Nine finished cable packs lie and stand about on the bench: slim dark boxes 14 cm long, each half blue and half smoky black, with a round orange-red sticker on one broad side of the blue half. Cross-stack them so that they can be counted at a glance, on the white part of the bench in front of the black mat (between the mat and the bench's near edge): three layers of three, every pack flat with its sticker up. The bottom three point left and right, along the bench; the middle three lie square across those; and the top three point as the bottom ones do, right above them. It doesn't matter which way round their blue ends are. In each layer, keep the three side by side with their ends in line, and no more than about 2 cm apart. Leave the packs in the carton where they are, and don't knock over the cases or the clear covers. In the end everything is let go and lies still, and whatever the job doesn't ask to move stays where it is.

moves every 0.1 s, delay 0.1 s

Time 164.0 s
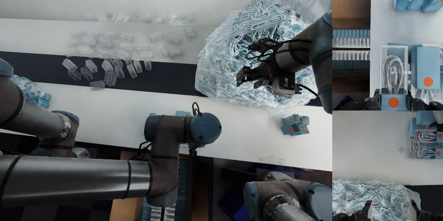C571 R567628316487598513401486510062 L518670268500600500511500599042

L499507502
L499504499500500500514
L499503496500500500513
L499501496500500500513
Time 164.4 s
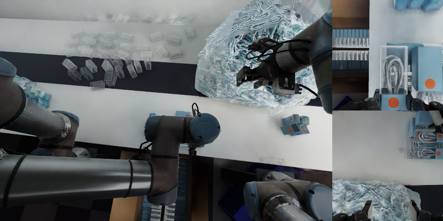C571 R567628316487598513401486510062 L517672268500600500511500599042

L499501496500500500513
L499493497500500500507
L500485498
L500467498
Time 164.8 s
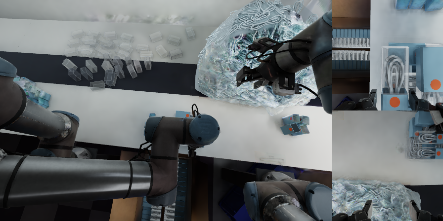C571 R567628316487598513401486510062 L517672267500600500511500599055

L501451499
L498443508501499499500
L495440518
L489441535501497497507
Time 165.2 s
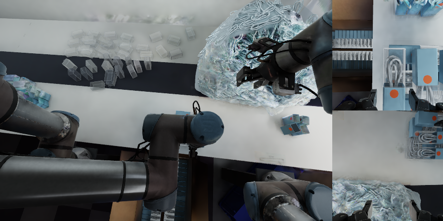C571 R567628316487598513401486510062 L517663268500600500511500599055

L484442551501495496507
L478443561502494495507
L474443567502493495507
L478456553502495496500
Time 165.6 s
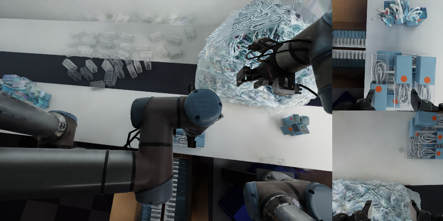C571 R567628316487598513401486510062 L514649278503600501508499600062

L475456554502495496500
L472456555502495496500
L469455554502494496500
L468455554502494496500
